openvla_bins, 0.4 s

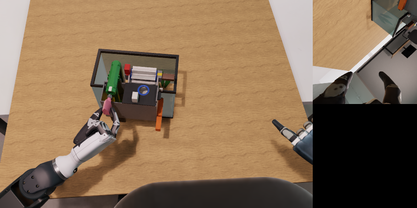R 284 52 660, -29 -45 84, -75 -44 -50, 43, tips 11 89 175, 12 147 182, -3 97 122, -22 100 124, -41 101 123. L -120 11 714, 13 -94 31, 99 11 -8, 15, tips -10 100 174, -10 136 185, 4 98 123, 23 100 124, 41 103 123. Camera 886, 0 -45 -89

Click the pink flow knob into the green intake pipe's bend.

128 128 128 128 128 128 128 128 128 128 128 128 128 128 128 128 128 128 128 128 128 128 128 127 128 128 128 128 0 128 128 128 128 128 128 128 128 128 128 128 128 128 128 128
